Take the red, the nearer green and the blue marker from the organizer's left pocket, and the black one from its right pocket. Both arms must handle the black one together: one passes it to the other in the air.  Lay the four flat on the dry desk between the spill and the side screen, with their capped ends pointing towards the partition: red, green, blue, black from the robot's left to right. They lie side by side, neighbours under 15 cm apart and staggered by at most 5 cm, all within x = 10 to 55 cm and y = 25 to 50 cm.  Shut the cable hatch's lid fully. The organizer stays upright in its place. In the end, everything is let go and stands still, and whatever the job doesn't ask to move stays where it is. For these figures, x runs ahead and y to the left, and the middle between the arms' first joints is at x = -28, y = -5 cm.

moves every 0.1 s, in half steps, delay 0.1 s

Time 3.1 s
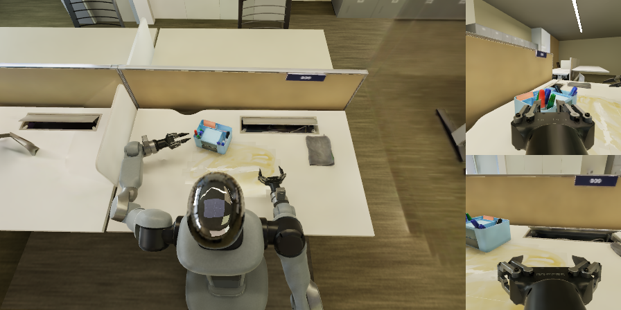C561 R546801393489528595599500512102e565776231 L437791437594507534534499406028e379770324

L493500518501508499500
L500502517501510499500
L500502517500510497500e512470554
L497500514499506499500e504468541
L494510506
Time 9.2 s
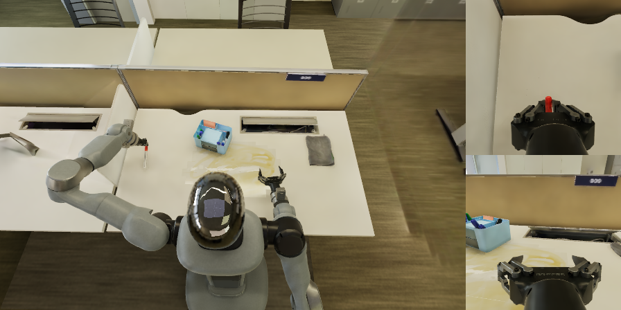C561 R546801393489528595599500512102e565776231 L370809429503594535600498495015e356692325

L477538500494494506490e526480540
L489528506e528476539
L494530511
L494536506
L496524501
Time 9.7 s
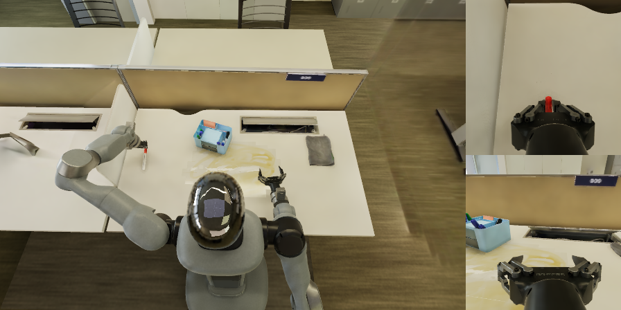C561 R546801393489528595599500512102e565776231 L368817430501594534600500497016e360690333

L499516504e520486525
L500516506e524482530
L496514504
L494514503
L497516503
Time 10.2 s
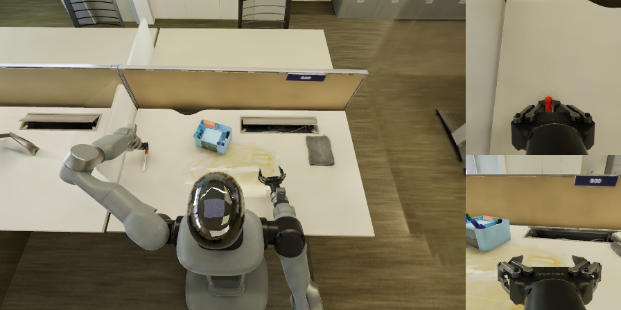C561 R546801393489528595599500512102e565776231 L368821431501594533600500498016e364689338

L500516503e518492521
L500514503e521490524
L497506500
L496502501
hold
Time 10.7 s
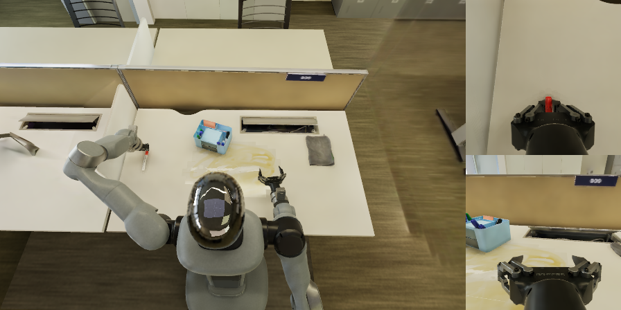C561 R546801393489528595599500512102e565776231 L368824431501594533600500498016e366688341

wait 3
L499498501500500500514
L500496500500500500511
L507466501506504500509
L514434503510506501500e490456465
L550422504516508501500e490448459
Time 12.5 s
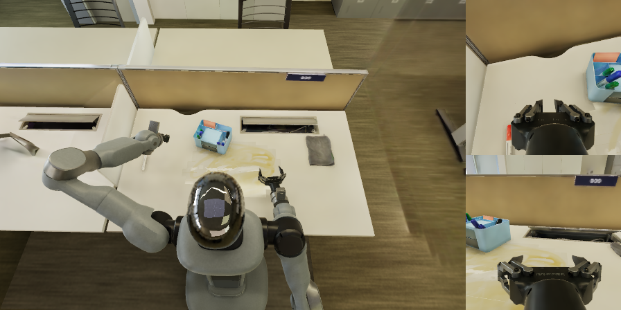C561 R546801393489528595599500512102e565776231 L409785434504577564597512480025e363673326

L572486493514510503500
L575490495516512504500
L578500490514512503500
L575500493516512504500e510518532
L575502490516512504500e513522535
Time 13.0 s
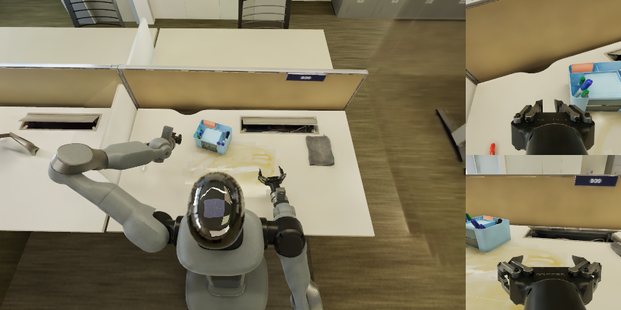C561 R546801393489528595599500512102e565776231 L426783433507567574595519474025e367673332

L575504490516510501500
L576504491514512503500
L547504493507508501500
L540500494507506501500
L541498498511506503500
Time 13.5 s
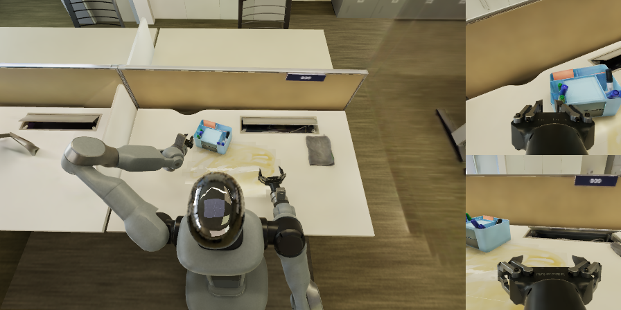C561 R546801393489528595599500512102e565776231 L441783433511557581592525470025e372677342

L548502494510508501500e517518528
L528502494504504501500e504516516
L521506501503502500500
L521506507
L517508508
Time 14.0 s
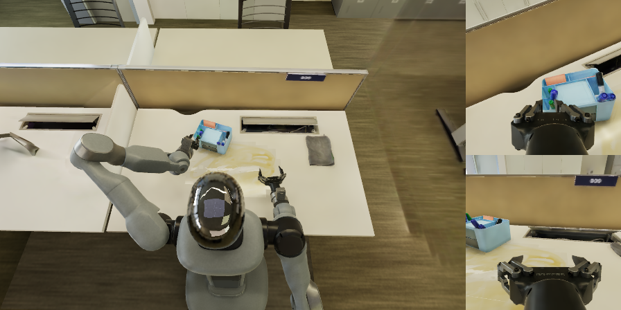C561 R546801393489528595599500512102e565776231 L448785433513554583591526468025e376680347

L513504510503502500500
L511506508
L511506508
L513504507
L510502507503500500500
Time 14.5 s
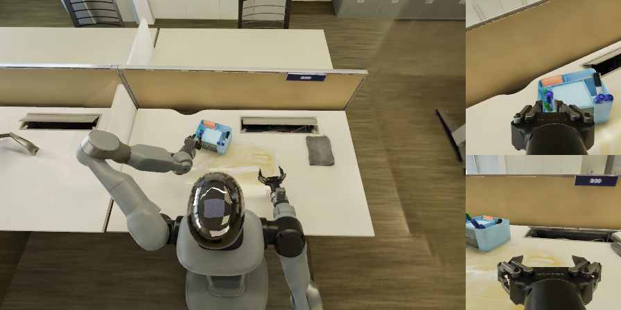C561 R546801393489528595599500512102e565776231 L450787434514554583591527467025e378681350

L506500506
L503498503
L501496501
L501496501
L501496501
L501496501
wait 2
L503506517
L506514531499502499500
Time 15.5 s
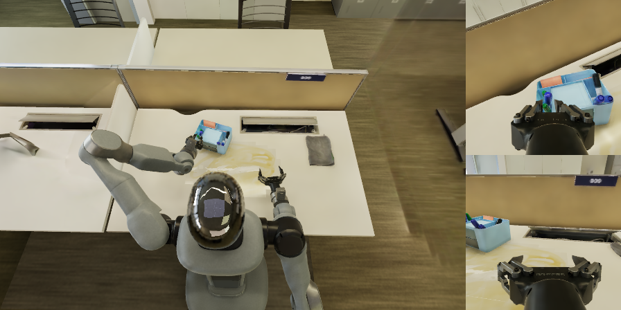C561 R546801393489528595599500512102e565776231 L451787436514553584591527467025e380682352

L504520535
L500520534
L502518527
L501516521
L501508513499498499475
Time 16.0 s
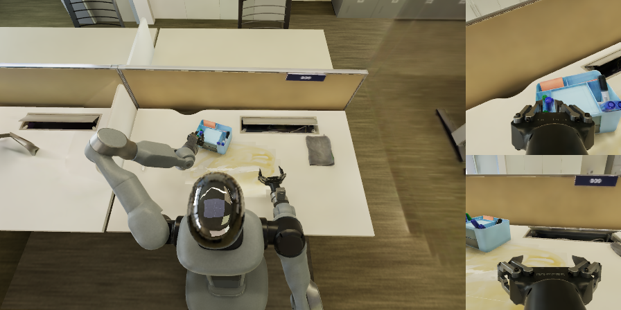C561 R546801393489528595599500512102e565776231 L452792443515553583590527467025e382684355

L501504504499500499475e494510500
L501502501500500500485e493508499
L499502501500500500485
L499502501500500500485
L500480492508500497490
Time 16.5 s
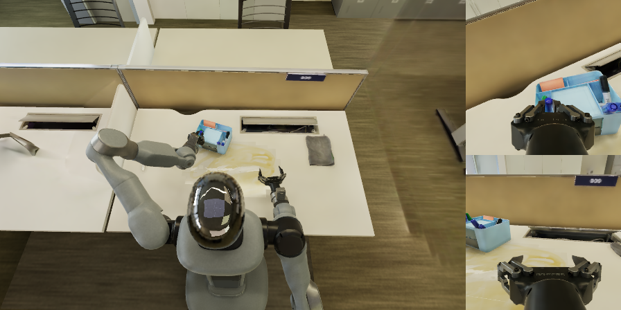C561 R546801393489528595599500512102e565776231 L453792444515553583591526467016e382685354

L503458480518500496490
L513434470514500497490
L521416467507500499490
L527400467e464470456
L528400466e460476452
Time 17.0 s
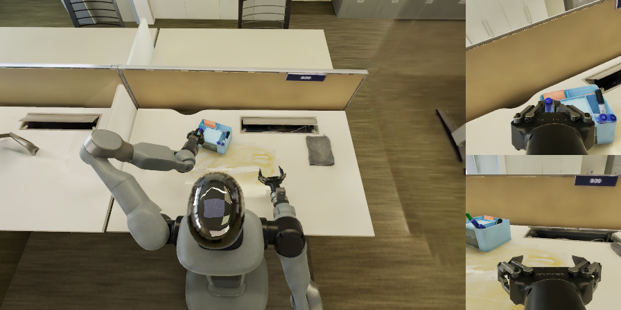C561 R546801393489528595599500512102e565776231 L455774438515544588591528470016e378680350

L527396467
L528394469
L520436480
L510478493e490502490
L499502496e492510497
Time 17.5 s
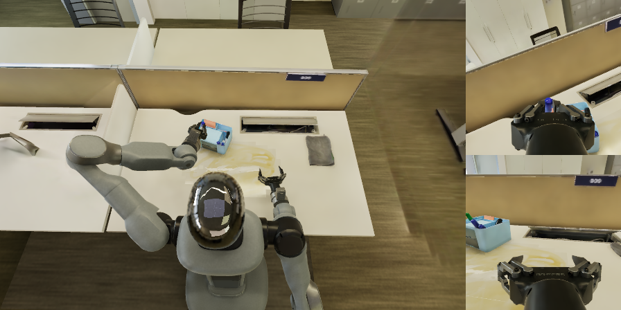C561 R546801393489528595599500512102e565776231 L460756433516544588591528470016e373675341

hold
hold
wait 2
L480504492490496499490
L460506483480492497490
L448502482476490496490
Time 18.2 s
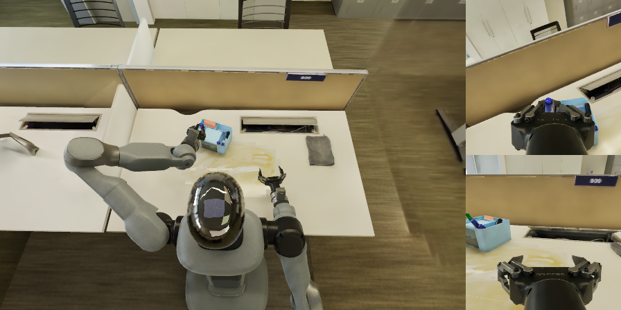C561 R546801393489528595599500512102e565776231 L455758431514551585592525471016e370676338

L442506479473488496490
L436512482475486494490
L436516487476488496490e462528459
L436524487477490497490e466532466
L439526490479490496490
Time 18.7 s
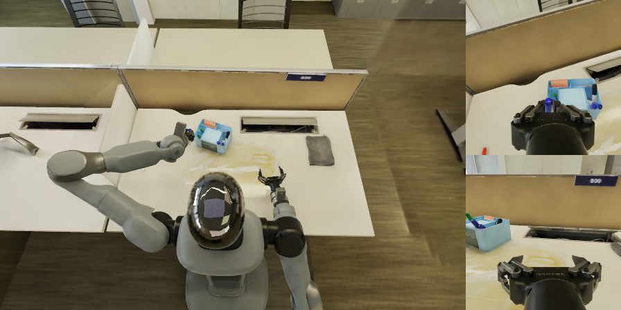C561 R546801393489528595599500512102e565776231 L440763425508570571596515475016e361679327

L441532489480488497490
L439532493480488497490
L441534492480490497490
L439532493482490496490
L439536490480490497490
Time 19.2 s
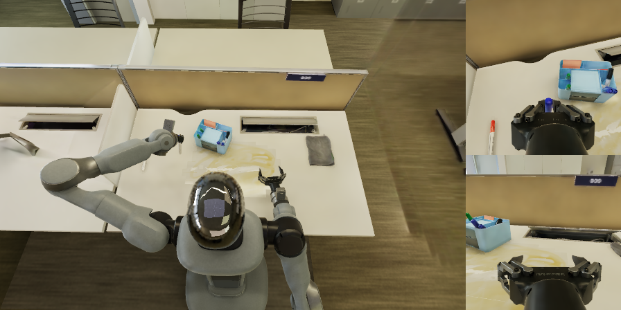C561 R546801393489528595599500512102e565776231 L424774420504583556598508481016e356683321

L438536492480490497490
L439534493480490497490
L438534492480488497490e503488494
L439536490480488497490e506482497
L438534492482490499490
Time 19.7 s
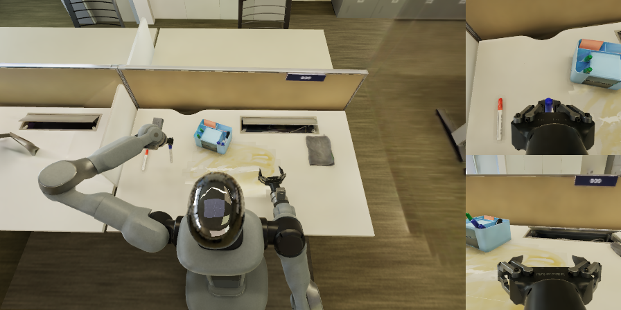C561 R546801393489528595599500512102e565776231 L411783417502591541599503487016e356682320

L438534492482490499490
L439536490480488497490e537432520
L435534495482490499490
L432534500483490500490
L446544514487492501490e557458556
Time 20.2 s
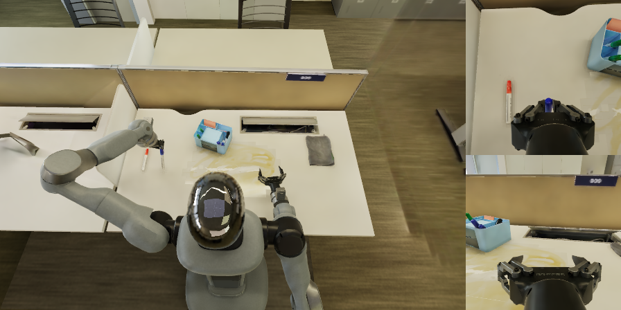C561 R546801393489528595599500512102e565776231 L397793414503597524600499494016e363674326

L463548531492494503490e553484566
L479548538496496501490
L489542545
L496540544e547506561
L496544541e554504562
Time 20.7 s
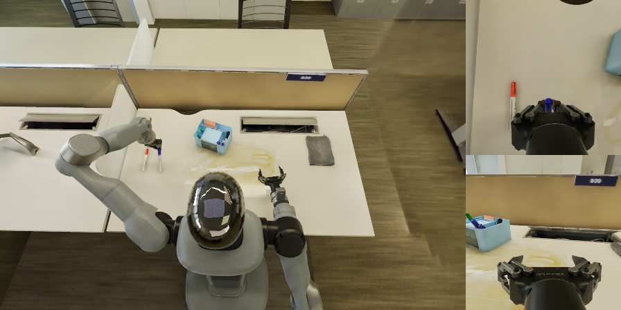C561 R546801393489528595599500512102e565776231 L393804423502598521600498497017e373672339

L493548535
L492550531
L496530518
L497528514e533506530
L500530514e537506534
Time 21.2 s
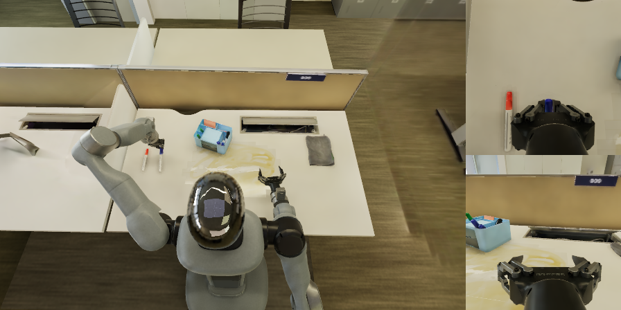C561 R546801393489528595599500512102e565776231 L393814429502598521600499497016e380676349

L496532510
L494520506
L497516506
L501516507e520506517
L501516507e523504517
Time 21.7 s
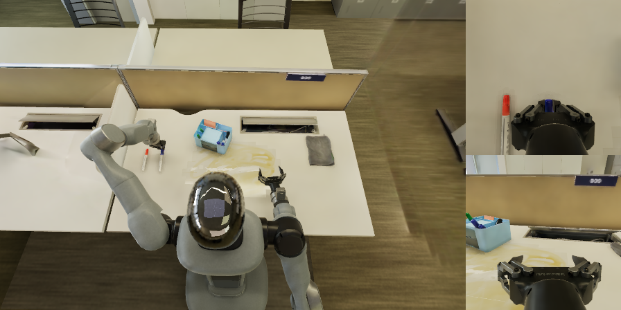C561 R546801393489528595599500512102e565776231 L393820430502598521600499497016e385678354

L500514506
L499514504
L499514504
L500514506
L501508504
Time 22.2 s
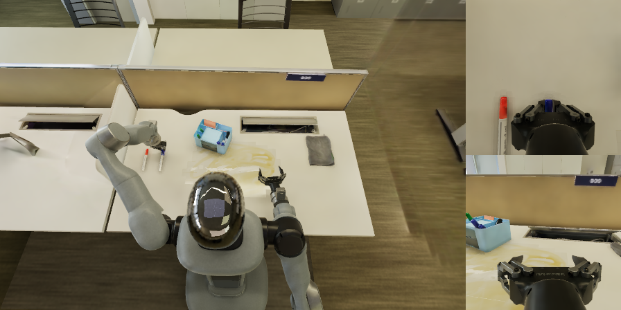C561 R546801393489528595599500512102e565776231 L393824430501598521600499497016e387680356

L501502504
L501498504
L501498504
L501498504
L501498504
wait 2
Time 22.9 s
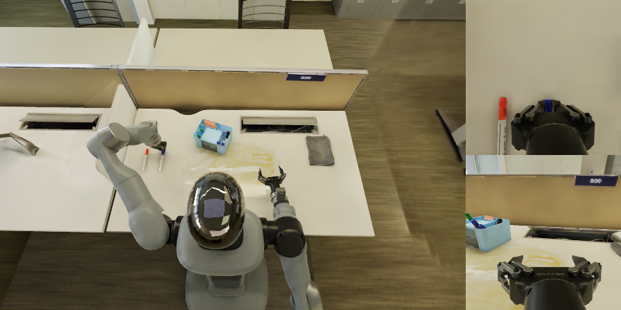C561 R546801393489528595599500512102e565776231 L393824431501598521600499497016e387680356

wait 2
L500498500500500500514
L500496500500500500511
L506468500510502499509
L510438501518506496500
L530442493527510493500
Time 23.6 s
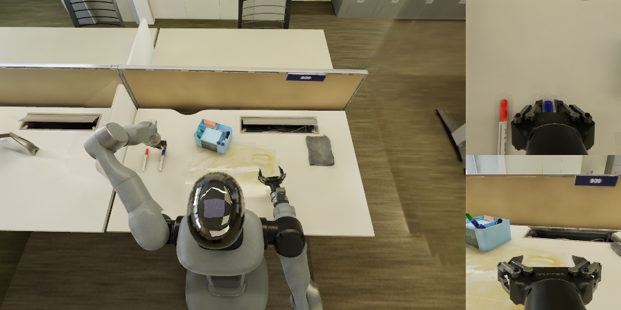C561 R546801393489528595599500512102e565776231 L393817432503596528600499495026e384677353

L551458489533510493500
L564468479531510491500
L566468481532512490500
L564468484532512490500
L562468483531512491500e453516459
